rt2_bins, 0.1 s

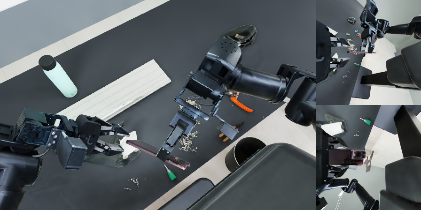R 259 -16 247, -30 84 -45, -25 39 89, 56. L 346 63 276, -42 -65 -64, -45 76 -47, 37. Camera 171 64 821, 34 -23 -91, -57 -82 0

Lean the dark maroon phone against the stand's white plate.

0 128 128 128 128 128 128 154 125 123 124 128 128 128 168
